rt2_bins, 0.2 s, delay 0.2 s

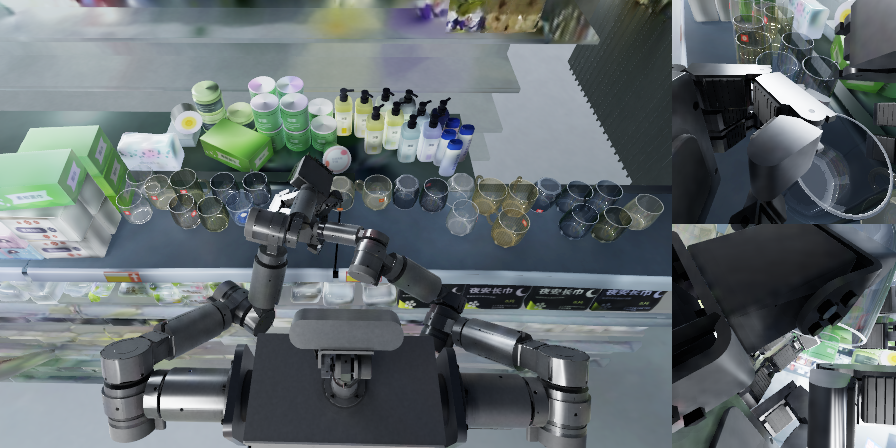R 525 110 127, 93 -27 -25, -32 -93 -20, 73, tips -59 -51 145, -85 -144 146, -53 -149 141, -6 -90 64. L 531 117 148, -11 41 -90, 97 23 -1, 90, tips -59 64 140, -78 163 130, -57 192 129, -11 105 33. Camera -160 7 1013, 57 2 -82, 2 -100 -1

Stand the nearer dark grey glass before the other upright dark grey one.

0 128 128 128 128 128 128 212 128 128 128 128 128 128 128 128 128 128 128 128 128 128 129 128 127 128 61 128 128 128 128 128 128 128 128 128 128 128 128
